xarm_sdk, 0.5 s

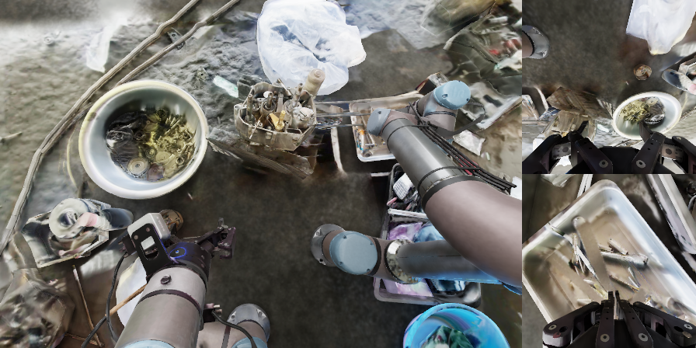R 160 -691 55, 3 -12 -99, -32 94 -12, 5. L 335 37 409, 38 -27 -89, 60 80 1, 87. Camera 277 -51 899, 10 -16 -98, -67 -74 5
right.set_servo_cartesian([160.3, -690.9, 54.8, -173.0, -0.8, -161.6])
right.set_gripper_position(47)
left.set_servo_cartesian([335.4, 36.9, 408.7, 179.2, 27.6, 142.7])
left.set_gripper_position(848)

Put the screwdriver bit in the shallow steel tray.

right.set_servo_cartesian([146.9, -691.6, 38.1, -172.9, -1.2, -162.1])
right.set_gripper_position(0)
